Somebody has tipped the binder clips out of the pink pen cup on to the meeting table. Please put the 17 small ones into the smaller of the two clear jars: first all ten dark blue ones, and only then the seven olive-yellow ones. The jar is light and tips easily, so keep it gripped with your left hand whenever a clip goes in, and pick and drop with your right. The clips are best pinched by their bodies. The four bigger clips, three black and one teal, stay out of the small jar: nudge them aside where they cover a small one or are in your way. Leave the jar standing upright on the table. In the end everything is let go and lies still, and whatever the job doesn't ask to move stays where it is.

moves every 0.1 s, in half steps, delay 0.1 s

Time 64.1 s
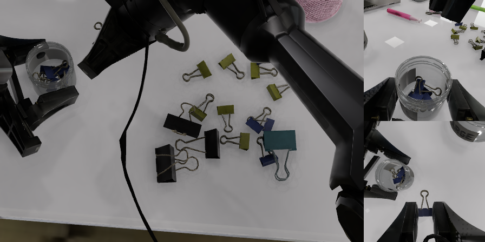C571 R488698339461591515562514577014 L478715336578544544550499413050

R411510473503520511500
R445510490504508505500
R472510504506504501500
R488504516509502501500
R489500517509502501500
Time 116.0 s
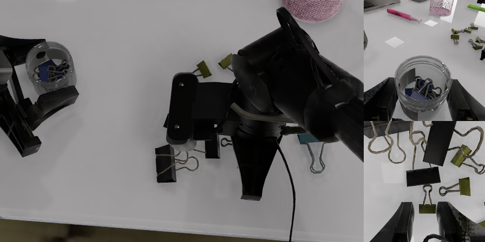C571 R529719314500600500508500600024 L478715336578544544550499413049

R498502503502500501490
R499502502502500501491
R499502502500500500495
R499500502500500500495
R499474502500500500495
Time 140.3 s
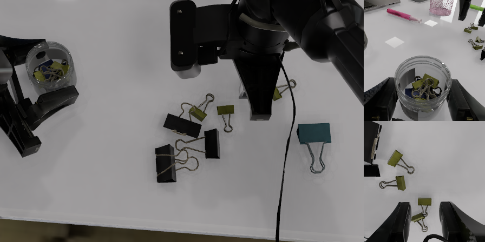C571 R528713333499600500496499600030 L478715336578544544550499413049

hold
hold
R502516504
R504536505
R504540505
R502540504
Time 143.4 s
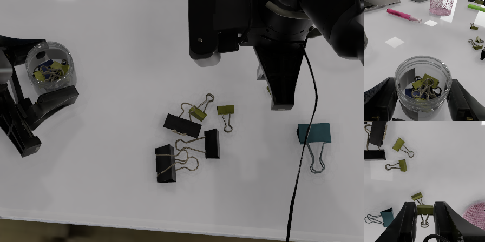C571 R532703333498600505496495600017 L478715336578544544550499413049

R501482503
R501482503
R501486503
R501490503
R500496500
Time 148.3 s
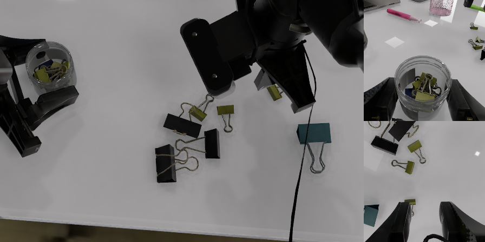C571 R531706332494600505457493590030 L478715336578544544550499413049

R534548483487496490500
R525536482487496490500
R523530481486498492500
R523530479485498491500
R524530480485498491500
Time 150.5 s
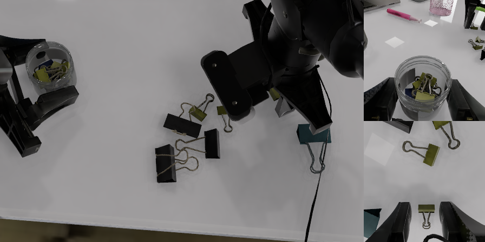C571 R537719329499600499454501589030 L478715336578544544550499413049

R498502503
R498502503503498499495
R499502502502498501495
R499500502502498501490
R498500499500500500490
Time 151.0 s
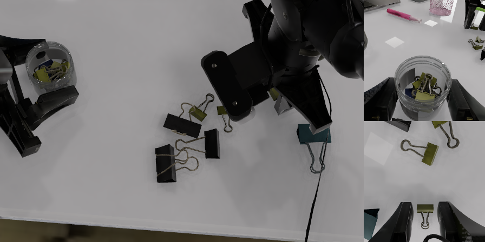C571 R537719329499600500454500589024 L478715336578544544550499413049

R498500499500500500490
R498500499500500500491
R497500501500500500491
R500500500500500500495
R498500499500500500495
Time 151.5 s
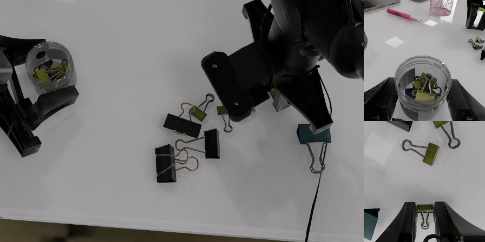C571 R537719329499600500454500589017 L478715336578544544550499413049

R497474501502500501495
R498448499502500501505
R490420501
R483398501505500503500
R473402502
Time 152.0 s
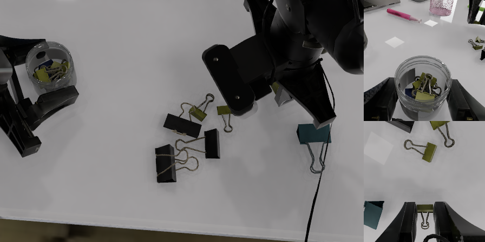C571 R537715329499600500454500589017 L478715336578544544550499413049

R466412498
R473440498
R484464495
R493478496
R497482498
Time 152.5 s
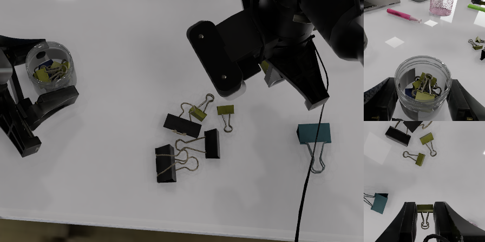C571 R533703330499600501453498588017 L478715336578544544550499413049

R497482498
R497482498
R497484498
R498488499
R500494500
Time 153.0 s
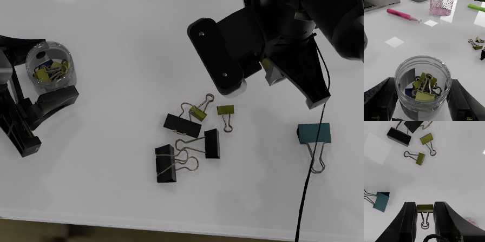C571 R533701330499600502453498588017 L478715336578544544550499413049

hold
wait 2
R462496500503502507500
R426492501506504513500
R383488503510510525500
R355490507513512536500
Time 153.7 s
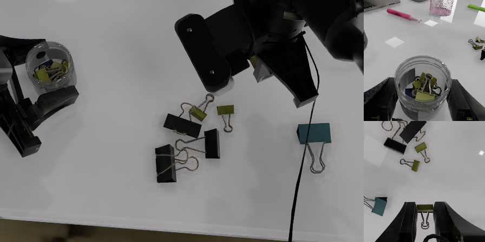C571 R529699330497600504454495589017 L478715336578544544550499413049

R341494510514516546500
R337494512515518552500
R337492512513518551500
R338490515513518551500
R350494515511514540500
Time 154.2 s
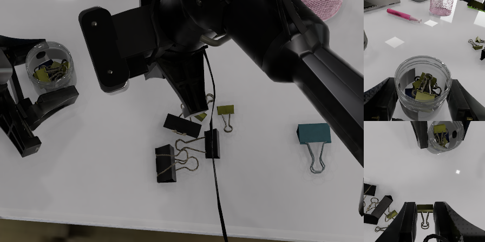C571 R496696330470594513467476591017 L478715336578544544550499413049

R363500516508512529500
R386506517507508519500
R405508517507508516500
R440502517507506511500
R467492519508506510500
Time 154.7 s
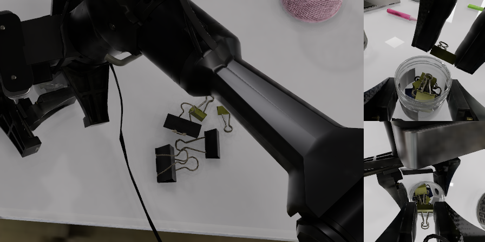C571 R474700329460590516474472593017 L478715336578544544550499413049

R481484519508504510500
R486482519508504510500
R486482519509504508514
R488484519509504508514
R489486517507502507509
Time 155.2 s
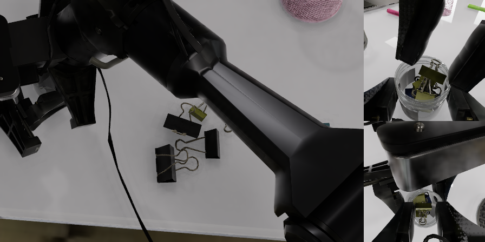C571 R471700330459590517475471593025 L478715336578544544550499413049

R493490512506502506500
R496492507
R498496503
hold
hold
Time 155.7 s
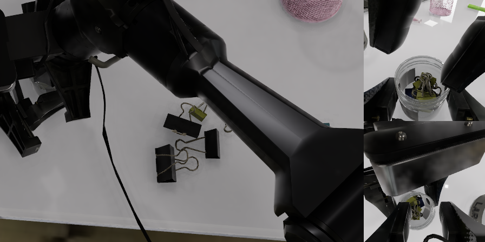C571 R470699332457588520477468592030 L478715336578544544550499413049

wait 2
R537494497500496496500
R572488493501490491500
R618494491501478475500
R645504491502466463500
R660528484495448443495
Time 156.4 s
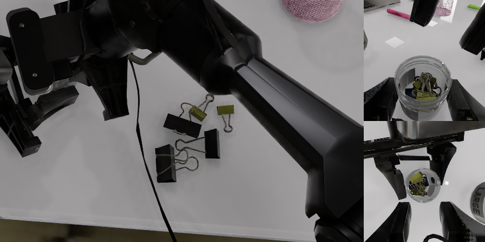C571 R482697331462590518469469590030 L478715336578544544550499413049

R670548480490434428495
R657560477484436431490
R645566474480442441490
R604572477480464460490
R568578478480480471491
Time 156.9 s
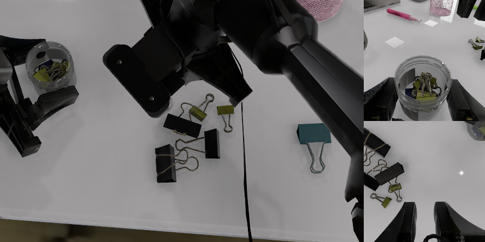C571 R510704329490599507430488571016 L478715336578544544550499413049

R540562480484492481492
R527544484488496485494
R522530483488496488495
R522524483488498488500
R522524483488498488500
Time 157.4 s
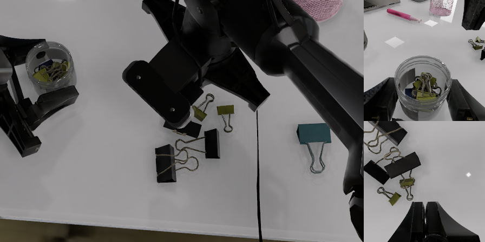C571 R514710329495600504427493568000 L478715336578544544550499413049

R522524483488498488500
R521520485490498489500
R516512486491498492500
R511506490494498494500
R506502494
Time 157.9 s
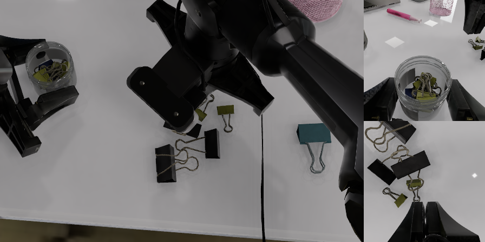C571 R517713327499600501426499567000 L478715336578544544550499413049

hold
hold
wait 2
R500522500499488502500
R500542500499476502500
R499548502501480503500
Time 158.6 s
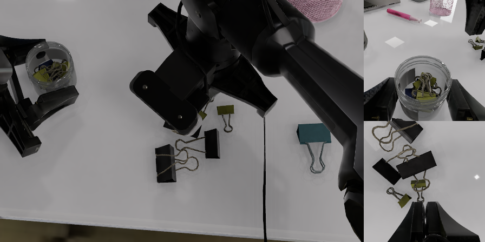C571 R518714326500600499423501564000 L478715336578544544550499413049

R498544503502490504500
R495524504
R494510506
R488508516
R480508528
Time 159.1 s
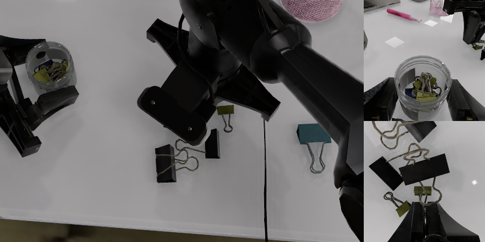C571 R518719326500600499419501558000 L478715336578544544550499413049

R471508539
R471508539
R480508525
R488508512
R493482496
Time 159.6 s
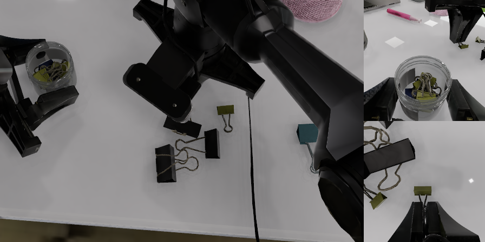C571 R514719333500600500419500559000 L478715336578544544550499413049

R492456486499498502500
R488456467499498502529
R480458452501496503529
R480468464502498504518
R483480478
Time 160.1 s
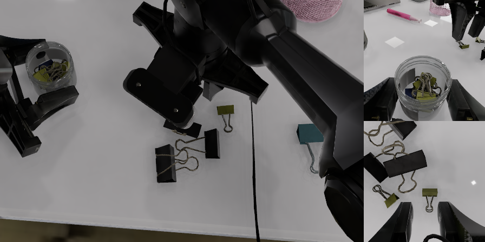C571 R515715328501600498418502557027 L478715336578544544550499413049

R488486493
R490486496504502505500
R491486499504502505500
R490486501504502505500
R489488503504502505500
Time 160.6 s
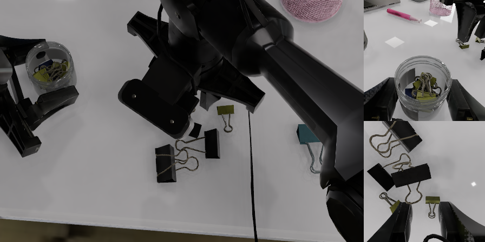C571 R514714326501600498418502557028 L478715336578544544550499413049

R492494502
R494496501
hold
hold
hold
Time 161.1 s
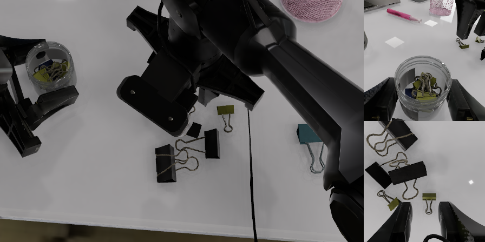C571 R513713326500600500418500558028 L478715336578544544550499413049

hold
R493506503
R487512506500502500500
R489522507
R491536506
R497540505
R499540502
R500532500
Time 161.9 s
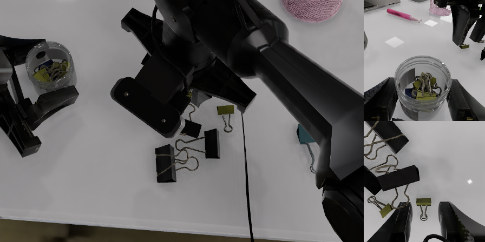C571 R511716327499600501419499558028 L478715336578544544550499413049

R500524500
R501516498
R501512498
R503512499
R503512499
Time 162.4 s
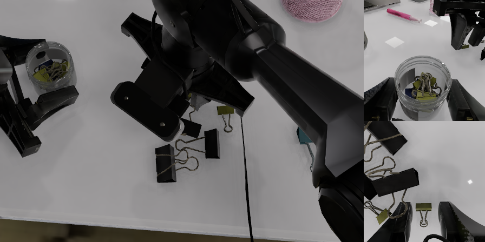C571 R511718327499600501419499558028 L478715336578544544550499413049

R503510499498500499495
R500506500498500499495
R500502500498500499490
R500502500500500500490
R500502500500500500490
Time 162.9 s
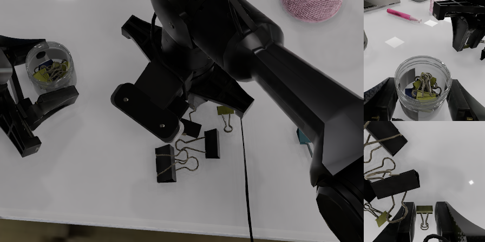C571 R512719327499600500419500558018 L478715336578544544550499413049

R500502500500500500491
R500502500500500500495
R500502500500500500495
R499476502503500502495
R499448502507500504505
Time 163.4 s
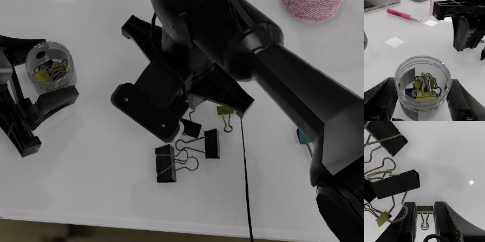C571 R512719327499600500419500558017 L478715336578544544550499413049

R492420502513500510500
R485396502518500513500
R475398503516500512500
R467410501513500510500
R474438500509500508500
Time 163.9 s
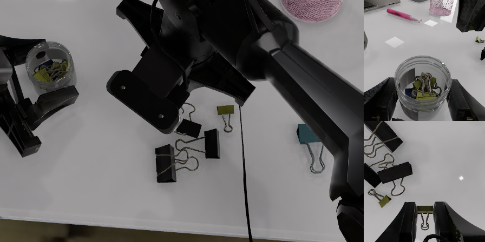C571 R509707328494600507419491558017 L478715336578544544550499413049

R487460499506502506500
R496474500
R497476501
R497476501
R499478502
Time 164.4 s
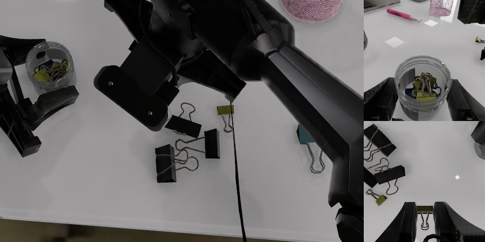C571 R506704328492599509419489558017 L478715336578544544550499413049

R499480502
R499486502
R497494501
hold
hold
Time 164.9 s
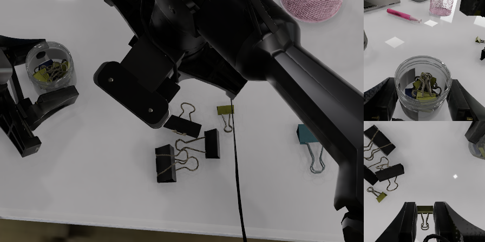C571 R506701328491599510419487558017 L478715336578544544550499413049

hold
R487498502497528508500
R474494505495556516500
R465492507492582524500
R464496506489594529500
R466502505484598530500
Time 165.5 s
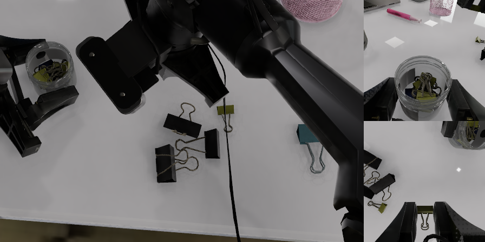C571 R502698329487598512443483580017 L478715336578544544550499413049

R464502508484600533500
R466500509482600533500
R465500511482600533500
R465500511479600534500
R465500511478600536500
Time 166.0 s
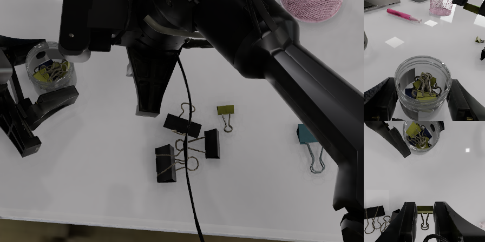C571 R497697332478597513504488599017 L478715336578544544550499413049

R465500511475600536500
R465500511472600537500
R465498511471598539500
R465498511469598539500
R464498513469596539500
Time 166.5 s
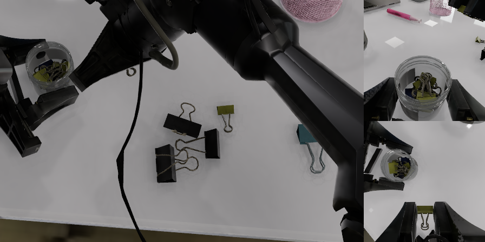C571 R492696334468594515573514567017 L478715336578544544550499413049

R463496515468596541500
R443498519472582534500
R424498521478570529500
R415506523487550520500
R414512522495534516500
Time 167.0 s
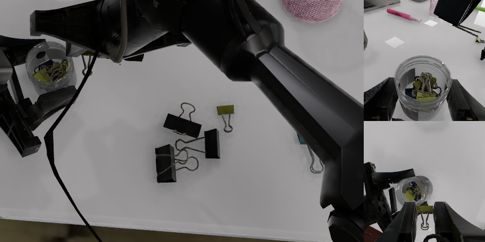C571 R486696337461591516592537514017 L478715336578544544550499413049

R444510522501518510500
R471502520506508506500
R487494518509504505500
R493490519510502504500
R493488519510502504514
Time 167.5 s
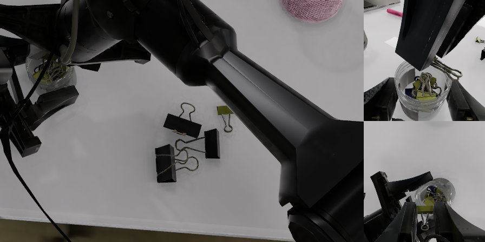C571 R476700336460590516591541498017 L478715336578544544550499413049

R491488518511500505514
R493492515509500505509
R495494511505500503500
R498498503
hold
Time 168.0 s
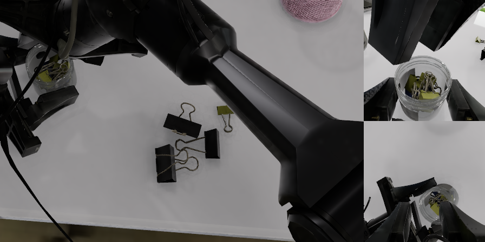C571 R475699339458589520590543499030 L478715336578544544550499413049

hold
hold
hold
hold
R537494493498500496500
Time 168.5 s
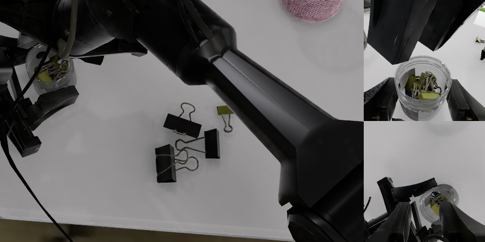C571 R475699339458588520590543500030 L478715336578544544550499413049

R575488485496502491500
R625494476489502479500
R656498472486504470500
R675520465477504453500
R681538459470504442500
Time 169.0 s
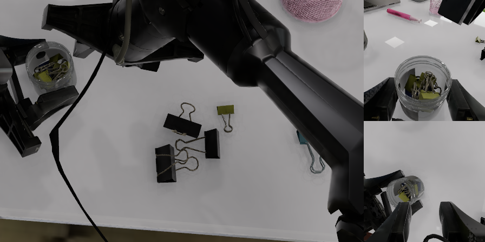C571 R494698335468593516594533497030 L478715336578544544550499413049

R667550458469504443500
R658554457472506447500
R613560466479504466500
R573566472485502479500
R541548479488502488500
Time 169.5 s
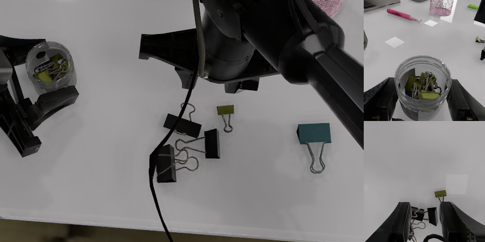C571 R521706330496600505600504493030 L478715336578544544550499413049

R526530485492502490500
R520518487492502490500
R521516485491502492500
R521516485491500492500
R519516484489500491500
